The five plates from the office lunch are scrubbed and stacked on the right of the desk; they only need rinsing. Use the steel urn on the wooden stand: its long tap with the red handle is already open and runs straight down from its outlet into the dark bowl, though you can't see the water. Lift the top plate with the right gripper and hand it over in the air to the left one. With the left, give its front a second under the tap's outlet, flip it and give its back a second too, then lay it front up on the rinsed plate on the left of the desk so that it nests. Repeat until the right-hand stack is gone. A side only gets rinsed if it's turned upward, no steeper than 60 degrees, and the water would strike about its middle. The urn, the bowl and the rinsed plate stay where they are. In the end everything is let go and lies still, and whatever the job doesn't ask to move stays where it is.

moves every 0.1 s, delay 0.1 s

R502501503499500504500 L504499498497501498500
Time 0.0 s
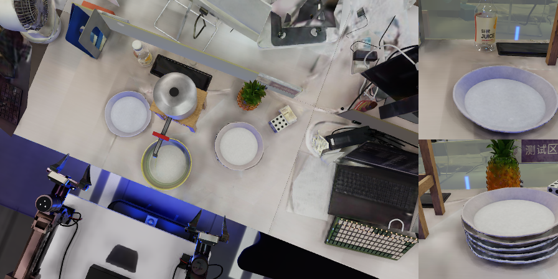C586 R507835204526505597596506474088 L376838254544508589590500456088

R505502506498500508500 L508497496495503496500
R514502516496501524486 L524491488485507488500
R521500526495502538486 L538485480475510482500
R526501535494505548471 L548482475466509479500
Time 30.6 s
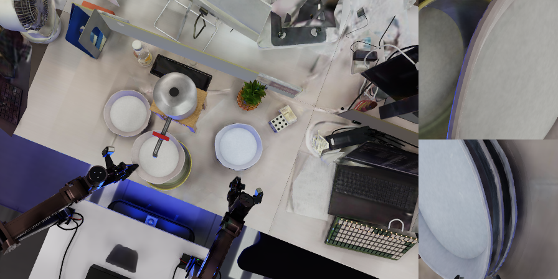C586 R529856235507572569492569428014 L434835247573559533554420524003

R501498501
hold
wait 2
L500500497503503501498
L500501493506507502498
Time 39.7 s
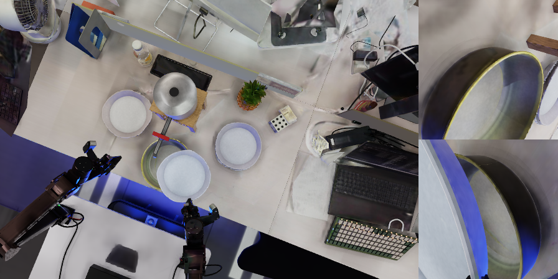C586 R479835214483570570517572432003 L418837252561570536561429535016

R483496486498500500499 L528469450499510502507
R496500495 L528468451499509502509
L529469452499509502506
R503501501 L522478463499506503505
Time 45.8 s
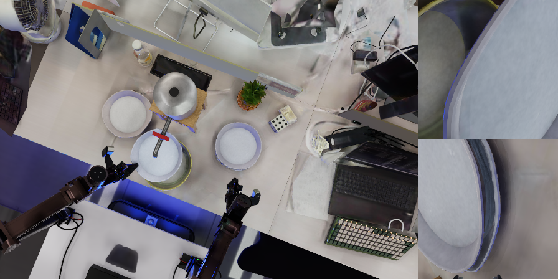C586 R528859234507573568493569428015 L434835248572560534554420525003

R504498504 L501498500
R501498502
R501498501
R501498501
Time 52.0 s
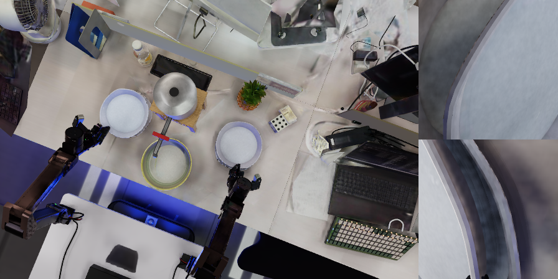C586 R529871247507573568491568427003 L401858286547572551551431551003

R500468497 L502510500
R500474497 L501504499
R500487497
R500494499
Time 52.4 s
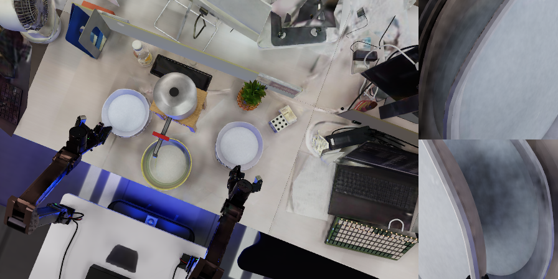C586 R530862247507572569492569428003 L401861287548571551549430552003

R500497500 L501500498
R500496501 L501500498
R500496501
R500496501
R500497501
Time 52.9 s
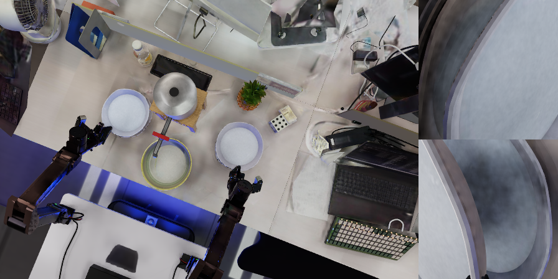C586 R530861246507573568491569428003 L401861287548572551549430552003

R500498501
R500498501
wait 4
L500502501
L500505501
L500507501
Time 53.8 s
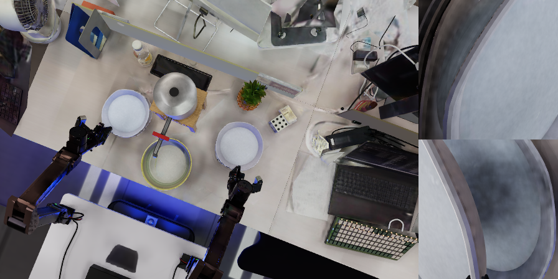C586 R529861246507572569492569428003 L401861286547572551550431552003

L499509501
L500505501500500500514
L501500502500500499510
R497498497 L499497499500500500506
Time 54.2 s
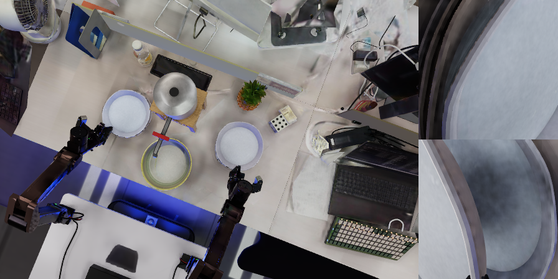C586 R530861247507572569492569428003 L401863287548572551550430552013

R493496495501499500499 L497495496
R477490483500496501499 L490488490
R461485473499494501499 L486483484
R448480465499491501499 L495481475498502500500
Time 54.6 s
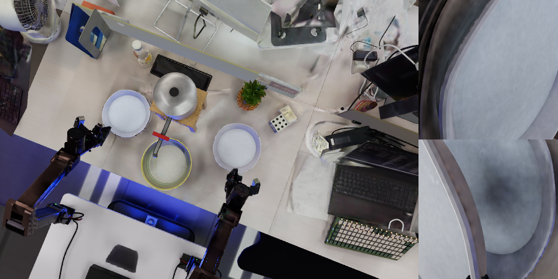C586 R525856243506571571494571430003 L400858285548571552549429551013

R445480461498490501499 L506483468498505501500
R444482459497490502499 L519480457497509501500
R444483459497490501499 L528476449497511501500
R445484458496491501499 L531473446497512501500
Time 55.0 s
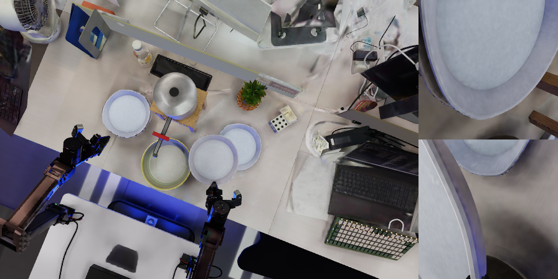C586 R503844230495568573505573432003 L404848272553570547553429545013

R446485458495491501499 L531471447498511501500
R448486460495492500499 L531472448498511502507
R450487462495492500499 L531472448497511502507
R466491473496496499499 L530472448497510502511
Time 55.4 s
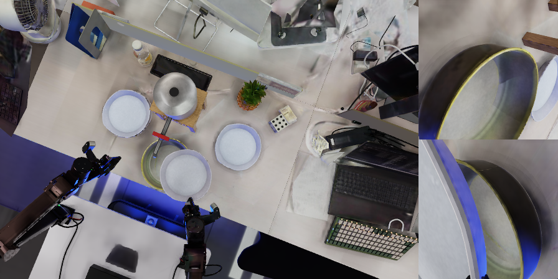C586 R477834213482569570517572433003 L420832249563570535562428533019

R481496482496499499499 L530472448498510502507
R495502491496502499499 L529472450499510503508
R501503496497502499499 L530473452499509503506
R503504499 L522482464499506503500
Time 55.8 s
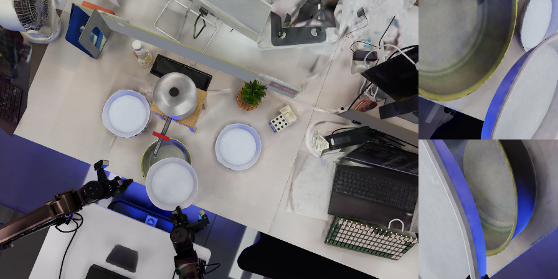C586 R472832209480570568519571432003 L432820230567570525566428523029

R503504500 L514489475499504503500
R503504500 L505498489499501503500
R503504500 L501502497
R502503499 L499505501
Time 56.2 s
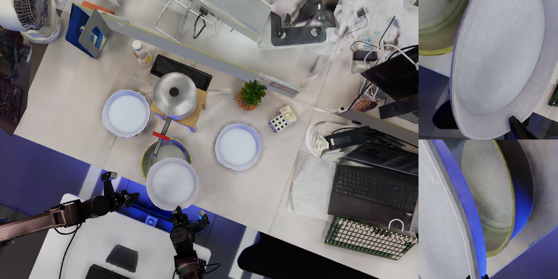C586 R472833209481571568519571432003 L437815221568570519568429519031

R501502500 L499504502
L499504502
L499504502
L500503501
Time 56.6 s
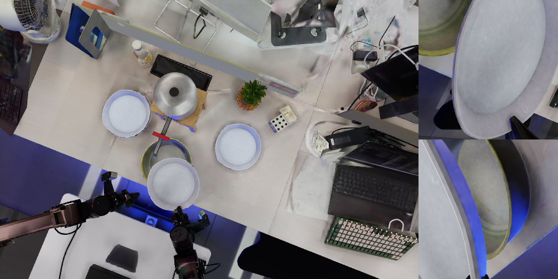C586 R472833209482572567519570431003 L437815221568571520568430519031

hold
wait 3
L502503501
L504506501
L512517502
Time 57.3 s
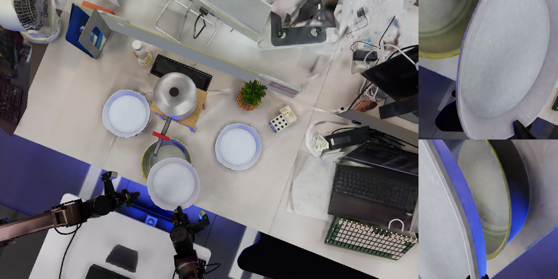C586 R473833209482572567519570431003 L438817222566572520569431520031

L519527503
L524531505
L526529506
L520518504
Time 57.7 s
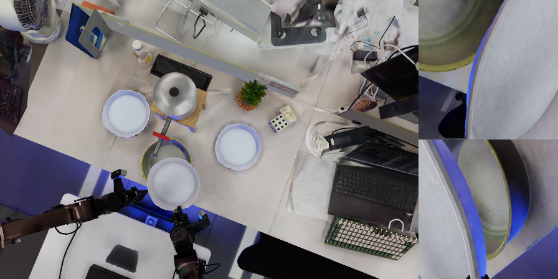C586 R473833209482572567519570431003 L444827223565573520570432520031

L513508503
L507501501
L503500501
hold
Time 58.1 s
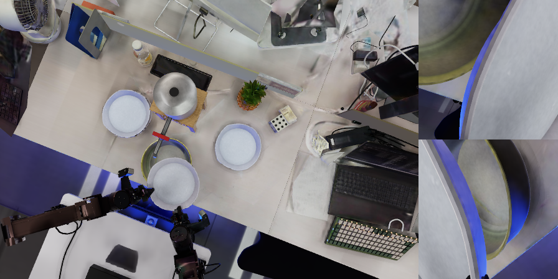C586 R473833209482572567519570431003 L448831224566572520569431520031

hold
L501500500500500499469
L502500500500500499469
L501500500500500499483
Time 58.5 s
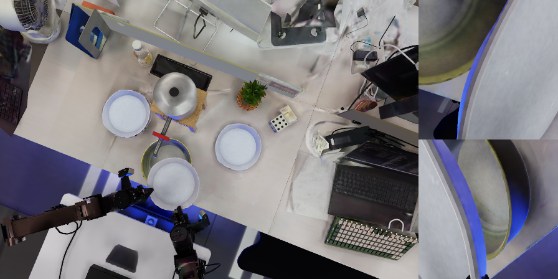C586 R473833209482572567519570431003 L448831224566572520569431520010

hold
hold
hold
R500499500501500500520
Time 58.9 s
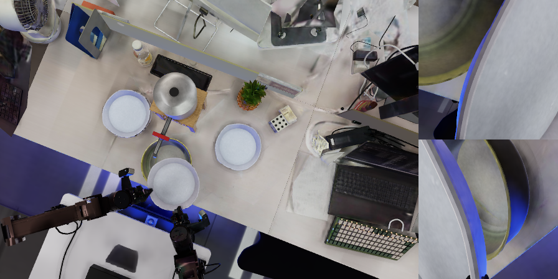C586 R473833209482572567519570431003 L448831224567572520569430520003

R500499500501500500520
R500500499500500500513
R500502499
R500502499
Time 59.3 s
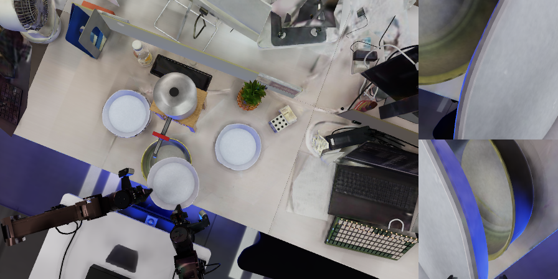C586 R473833209482571568518571432020 L448832224567572520569431521003

R501502499
R501502499
R501499496
R501496493
R507490489 L498500504
R513485487500501500500 L495501508501499499498
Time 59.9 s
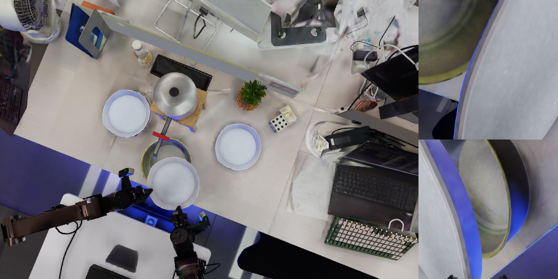C586 R474831207482571568518570431020 L448831224567572520569430520003

R526499498500504500500 L485504526502496495498
R538515511499506500500 L476506541503494491498
R546528524499507500500 L472505549504492489498
R548530532501507500500 L475503547505494489498
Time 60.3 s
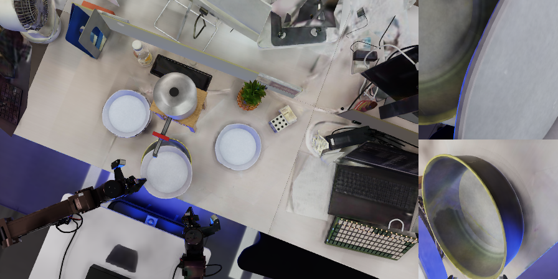C586 R488835209490573568510569428020 L439834238570565529561424524003

R549530535503507499500 L485501532503497492498
R550529536504507499500 L493499517502499495498
R551529537504507499500 L500498503501502497498
R552529537503508499500
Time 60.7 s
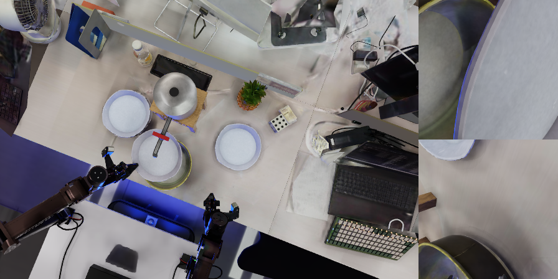C586 R506847220497573568502568427020 L434835248573559535554420525003

R551528536503508499495
R551525535504508499495
R538516528504506499495
R525509520504504499500
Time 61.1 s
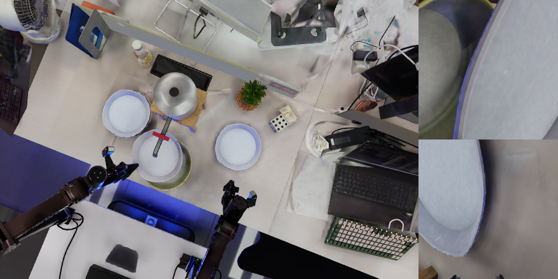C586 R525861232505574567492568427016 L434835248573559534554419524003

R512501511503501499500
R506498505
R502497502
R501498501
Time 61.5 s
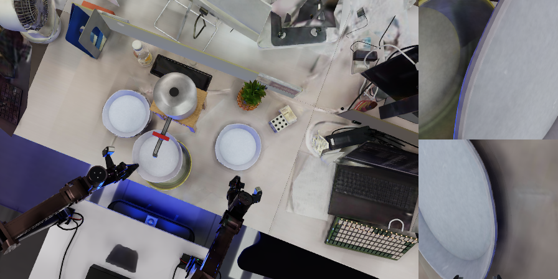C586 R529862236508572569491569428015 L435834247574559534554419523003

R500498501
R500498501
hold
hold
hold
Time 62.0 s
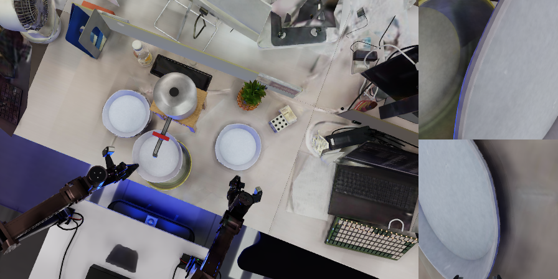C586 R529862236507572569492570429015 L435835247574559534554419523003

hold
L500501497503503501498
L500501493506506502498
L500500481519519505498
L501499471532531508498
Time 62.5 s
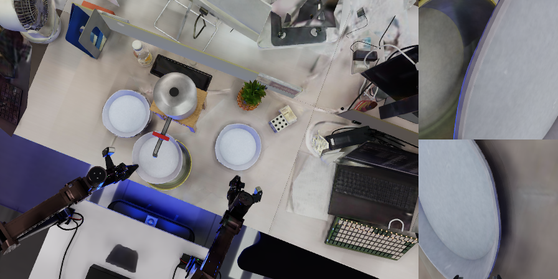C586 R529862236507572569492570429015 L434835245575558532558419511003

L502492469544538508498
L502486473551539505498
L503478481556535501498
L503474487558531498498
